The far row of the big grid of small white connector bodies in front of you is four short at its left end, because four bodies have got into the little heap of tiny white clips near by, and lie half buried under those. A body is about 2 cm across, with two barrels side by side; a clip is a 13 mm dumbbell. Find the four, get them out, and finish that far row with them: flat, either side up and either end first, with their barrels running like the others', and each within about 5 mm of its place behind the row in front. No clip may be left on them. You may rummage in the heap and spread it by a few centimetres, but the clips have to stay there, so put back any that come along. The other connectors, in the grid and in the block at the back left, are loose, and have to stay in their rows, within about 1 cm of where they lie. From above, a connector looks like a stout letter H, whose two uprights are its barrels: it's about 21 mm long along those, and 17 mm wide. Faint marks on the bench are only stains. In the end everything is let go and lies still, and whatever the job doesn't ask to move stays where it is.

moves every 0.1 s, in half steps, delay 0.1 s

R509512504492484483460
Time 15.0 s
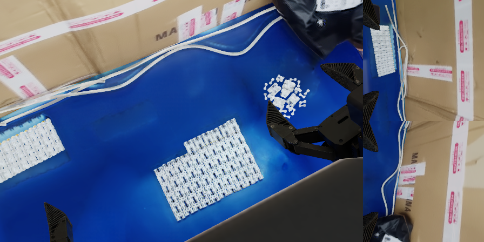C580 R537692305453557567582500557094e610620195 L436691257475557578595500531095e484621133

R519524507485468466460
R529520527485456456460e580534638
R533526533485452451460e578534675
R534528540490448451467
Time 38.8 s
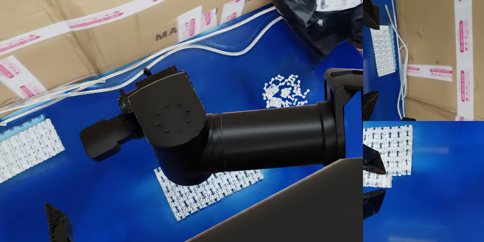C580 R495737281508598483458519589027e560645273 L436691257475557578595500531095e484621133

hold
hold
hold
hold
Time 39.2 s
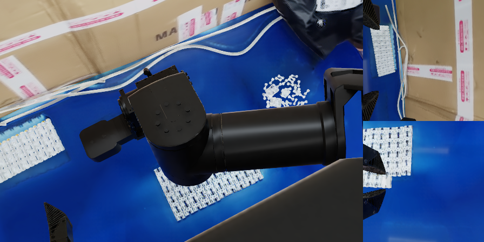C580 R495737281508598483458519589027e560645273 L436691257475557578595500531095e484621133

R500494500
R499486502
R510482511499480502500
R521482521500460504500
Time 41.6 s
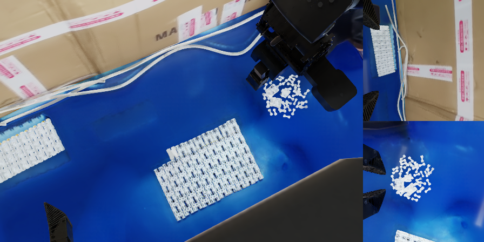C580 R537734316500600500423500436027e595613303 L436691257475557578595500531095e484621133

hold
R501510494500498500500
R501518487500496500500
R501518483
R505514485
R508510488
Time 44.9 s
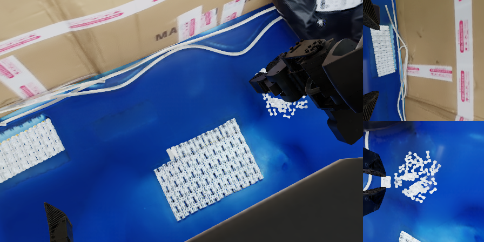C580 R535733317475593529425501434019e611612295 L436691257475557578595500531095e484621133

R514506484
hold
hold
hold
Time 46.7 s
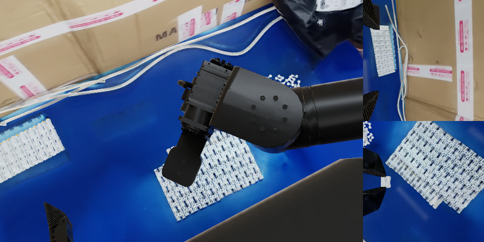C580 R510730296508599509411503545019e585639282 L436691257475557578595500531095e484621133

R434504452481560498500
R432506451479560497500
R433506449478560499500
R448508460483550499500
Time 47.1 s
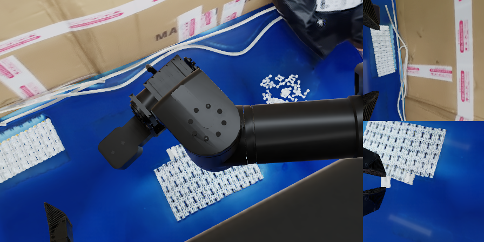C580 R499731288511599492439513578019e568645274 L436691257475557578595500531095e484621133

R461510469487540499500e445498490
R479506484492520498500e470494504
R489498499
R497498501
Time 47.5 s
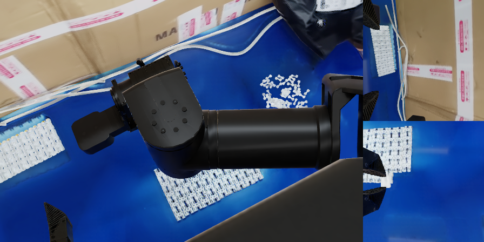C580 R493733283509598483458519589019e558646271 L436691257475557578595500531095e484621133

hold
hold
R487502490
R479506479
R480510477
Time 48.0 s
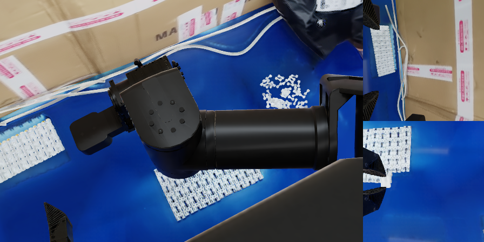C580 R492733282509598483458520589019e557646271 L436691257475557578595500531095e484621133

R491514481
R501514487e499498506
R504514491e501496512
R505508503
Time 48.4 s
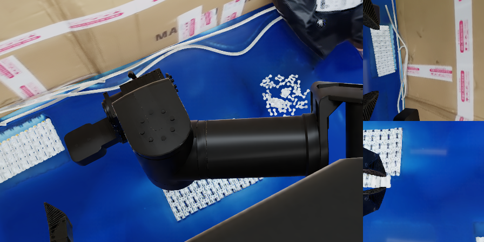C580 R490736278508598482458520588019e555646270 L436691257475557578595500531095e484621133

R508506502
R507504499
R506502496
R503502497500500500514
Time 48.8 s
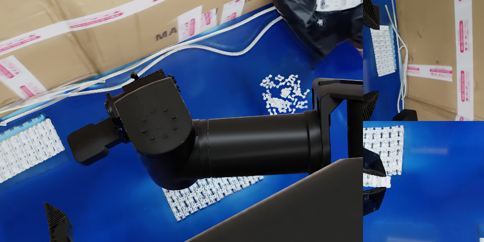C580 R491737279509598483458519588019e556646270 L436691257475557578595500531095e484621133

R503502497500500500508
R503502499500500500506
hold
hold
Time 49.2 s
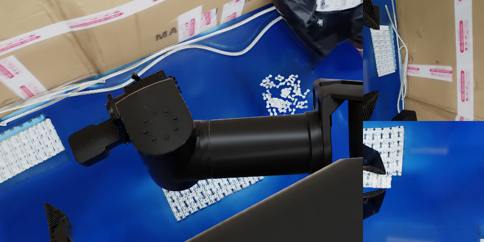C580 R491737279508598483458519588026e556646271 L436691257475557578595500531095e484621133

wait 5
R500492500
R499486502
R526478514503482503519
R554476525506464507519
R598484541509454509515
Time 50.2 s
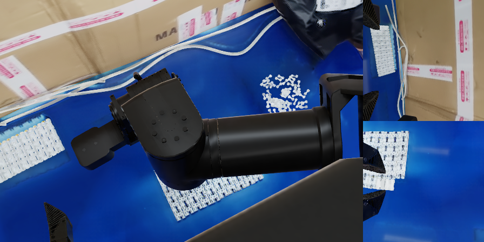C580 R494734279508598484450518584035e562645273 L436691257475557578595500531095e484621133

R622490550509448509506
R639498553510448507500e654444549
R640500554510448507500e646430541
R640500556510448507500
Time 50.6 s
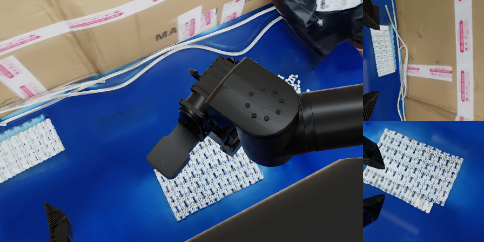C580 R515732287504600492421508560045e589638282 L436691257475557578595500531095e484621133

R641504556511450505500
R613510541507458503500
R582512533507466503500
R540506523505482503500
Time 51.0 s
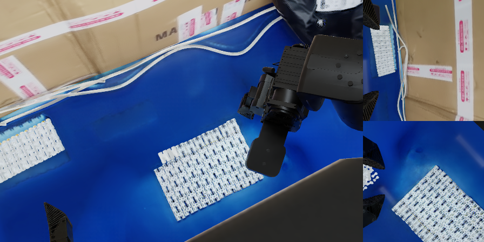C580 R537733295500600498405500530045e610624286 L436691257475557578595500531095e484621133

R519502511
R500500504
hold
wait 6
R494504504500500500461
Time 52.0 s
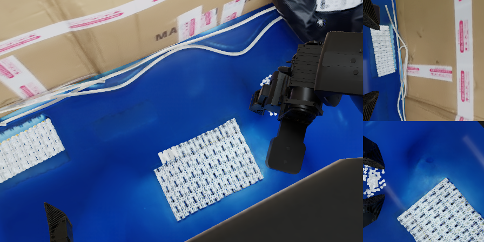C580 R541734297500600500403500526045e612621286 L436691257475557578595500531095e484621133

R490508507500500500461
R490510508500502500469
R490510508498502499487
R492510507
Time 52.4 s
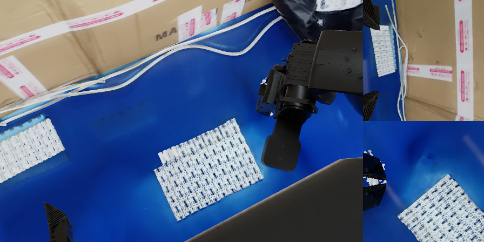C580 R540736298500600500403500526005e611622286 L436691257475557578595500531095e484621133

R496508509
R500504509
R502500510
R506500505502500501517
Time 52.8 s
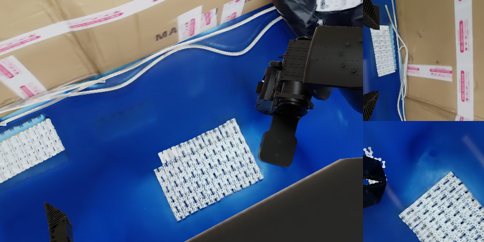C580 R539737300500600499403500526001e609623287 L436691257475557578595500531095e484621133

R513502501502500501517
R517502497501502498521
R517502497499502497514
R511502505498500499505
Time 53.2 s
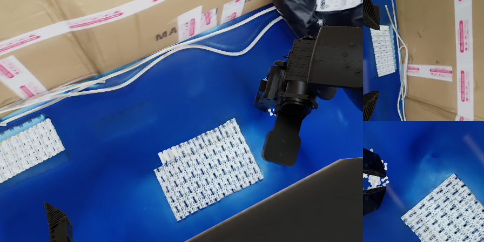C580 R541737300500600500404500526020e610622287 L436691257475557578595500531095e484621133

R508500510
R507498519
R505498518
R505500513
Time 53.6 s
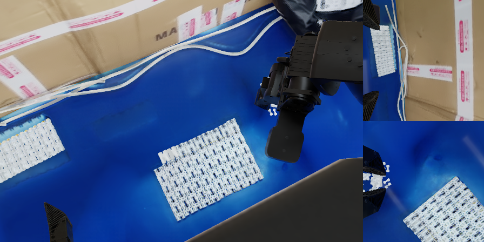C580 R542738302500600499403500526023e610622287 L436691257475557578595500531095e484621133

R505498509
R504498506500502500490
R502498505500502500490
R501500503502500501492
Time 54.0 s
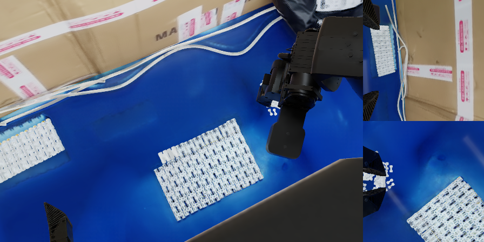C580 R542737303500600499403500526020e610621287 L436691257475557578595500531095e484621133

R501500503502500501495
R504500502500500500495
R503500499500500500495
R502500501500500500505
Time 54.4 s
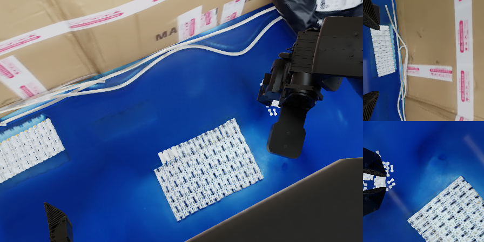C580 R542737303500600500403500526019e611621287 L436691257475557578595500531095e484621133

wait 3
R499492497
R498486495
R496486489483500503500
R496488485468500507500
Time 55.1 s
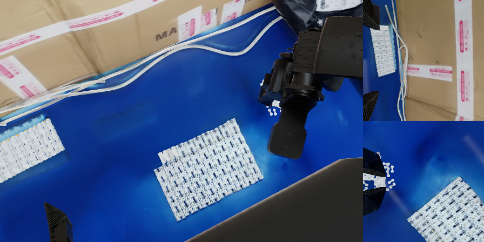C580 R542736301499600497403500526019e611620288 L436691257475557578595500531095e484621133

R497488505466502511500
R498490508465502510500
R498494508465502508500
R494494508465502510500
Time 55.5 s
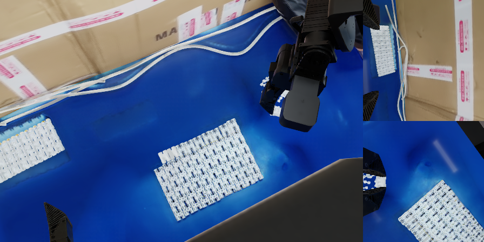C580 R542734298492595470403500526019e609619291 L436691257475557578595500531095e484621133

R496498509480502506500
R496502514
R494500499
R496498498
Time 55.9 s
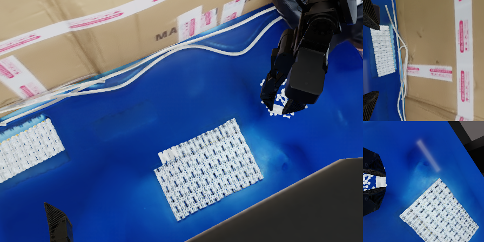C580 R542734299489591459404500527019e604621293 L436691257475557578595500531095e484621133

hold
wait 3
R476490491503512493500
R451480482507526485500
R416478463509534484500
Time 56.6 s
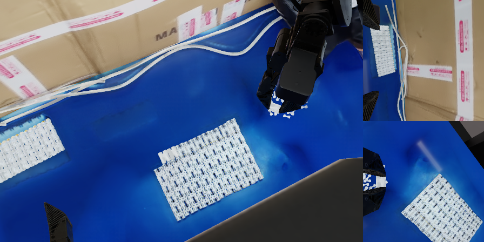C580 R539732299490592462406504534019e603621293 L436691257475557578595500531095e484621133

R399486456511538481500
R380490445508536482500
R375494442508536482500
R376498445508536482500
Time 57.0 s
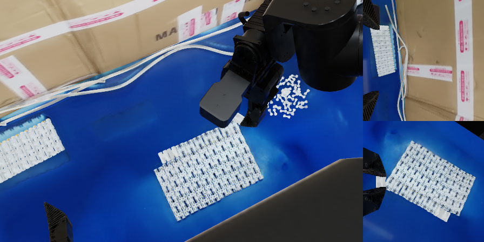C580 R521730294496596472421514560019e596628290 L436691257475557578595500531095e484621133

R373500441508536482500
R375504447510538483500e347554458
R372504448510536483500e334538450
R402510455508530484500
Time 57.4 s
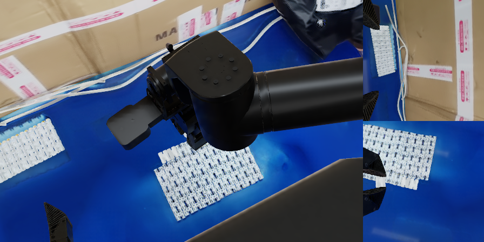C580 R498731285504598480444518581019e571639285 L436691257475557578595500531095e484621133

R427510466506524487500
R465506486503514493500
R485502495
hold
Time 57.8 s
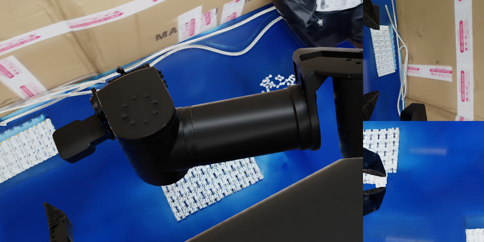C580 R486733279508598482457520588019e551641278 L436691257475557578595500531095e484621133

hold
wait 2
R492504490
R481506478
R485510475
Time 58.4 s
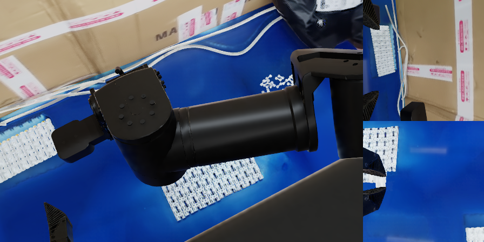C580 R485733279508598483458519589019e550641277 L436691257475557578595500531095e484621133

R493514481
R503518488
R504516491
R507510494
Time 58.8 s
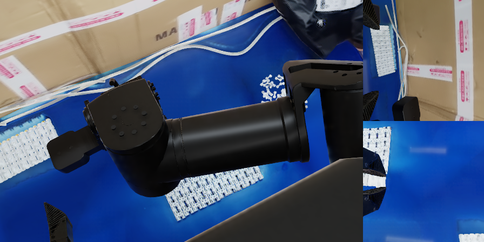C580 R484736276508598483457519588019e548642275 L436691257475557578595500531095e484621133

R507506494
R506504496
R506502496
R504502500500500500514
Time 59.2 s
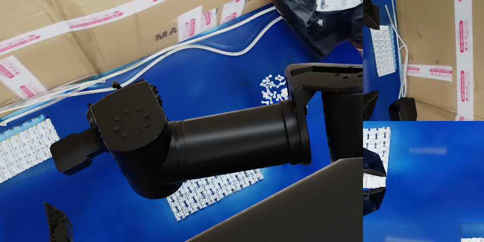C580 R485737275508598483457519588019e549643274 L436691257475557578595500531095e484621133

R504502500500500500508
R504502500500500500506
hold
hold
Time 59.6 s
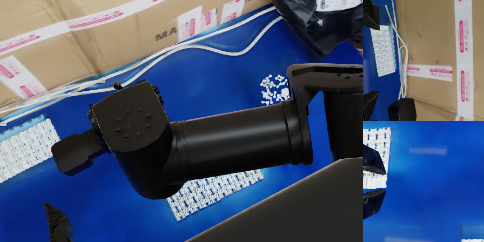C580 R485737275508598483457519588026e549643274 L436691257475557578595500531095e484621133

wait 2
R499492502
R499486502
R497462505500500500518
R497440507500500500518
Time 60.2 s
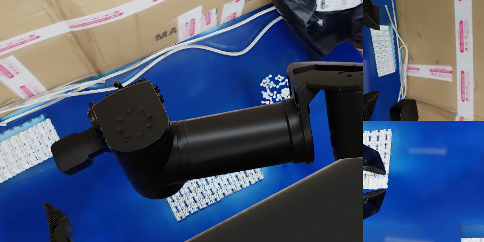C580 R485735275508598482458520588028e550642275 L436691257475557578595500531095e484621133

R492432512502500501524
R495436511502498501516
R497452507502498501510
R499466506
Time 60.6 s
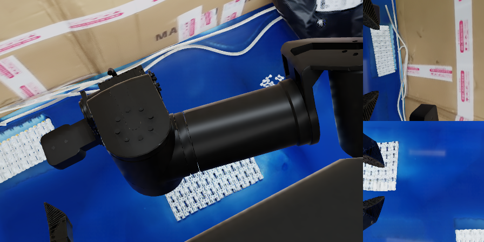C580 R485723276508598482458520588052e550639281 L436691257475557578595500531095e484621133

R501484503
R501494503
hold
hold
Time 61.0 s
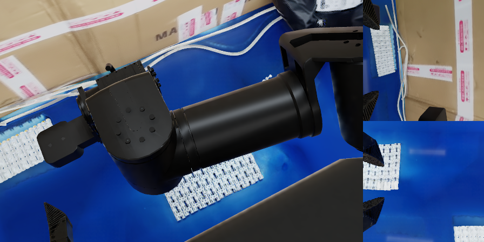C580 R485719277508598483458519588054e550638283 L436691257475557578595500531095e484621133

hold
hold
hold
hold
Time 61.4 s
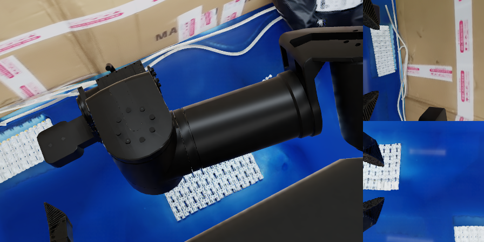C580 R485719277508598483457519588054e550638283 L436691257475557578595500531095e484621133

hold
hold
hold
hold
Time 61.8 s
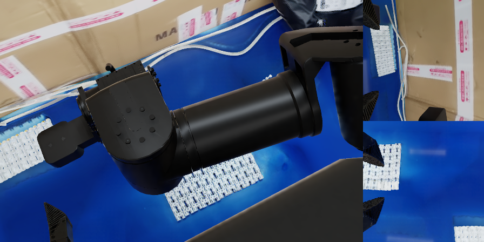C580 R485719277508598483457519588054e550638283 L436691257475557578595500531095e484621133

hold
hold
hold
hold
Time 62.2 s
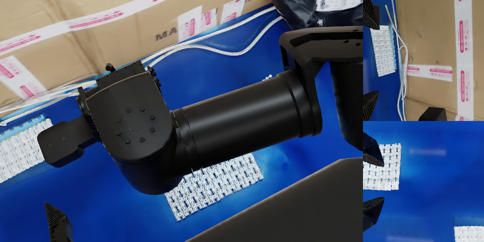C580 R485719277508598483457519588054e550638283 L436691257475557578595500531095e484621133

done
